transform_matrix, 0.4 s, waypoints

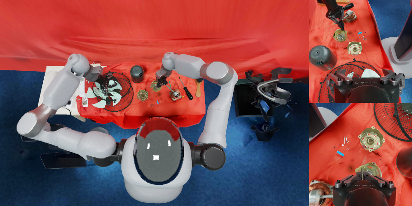R 475 9 57, -17 23 -96, 70 71 5, 4. L 389 271 208, -4 -47 -88, -100 9 0, 100. Camera -33 10 1287, 30 1 -95, 5 -100 0
right matrix: -0.693 0.702 -0.165 0.475 0.664 0.710 0.235 0.009 0.282 0.053 -0.958 0.057; gripper: 0.004
left matrix: -0.081 -0.996 -0.041 0.389 -0.876 0.091 -0.474 0.271 0.476 -0.003 -0.879 0.208; gripper: 0.100

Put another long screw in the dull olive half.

right matrix: -0.680 0.704 -0.206 0.490 0.671 0.710 0.211 0.014 0.295 0.005 -0.956 0.026; gripper: 0.000
left matrix: -0.080 -0.996 -0.038 0.389 -0.876 0.088 -0.475 0.271 0.476 -0.004 -0.879 0.208; gripper: 0.099
